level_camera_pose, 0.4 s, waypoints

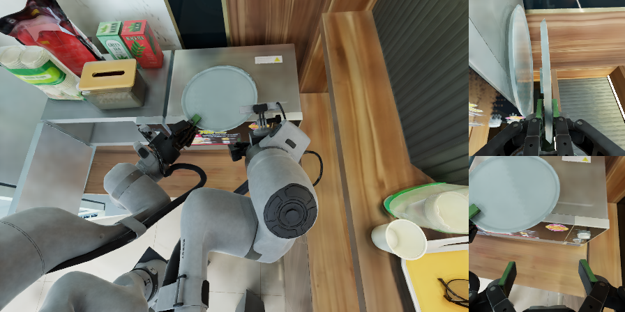R 18 538 238, -9 77 64, 99 0 15, 85. L -171 609 342, 65 -4 76, -3 -100 -4, 11. Camera 956, -7 94 33, 100 8 0
R504635310491577564599500515085 L457652336565496576497400496011

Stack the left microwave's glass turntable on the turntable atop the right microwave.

R504635310491577564599500515086 L457661335565498576498400498000
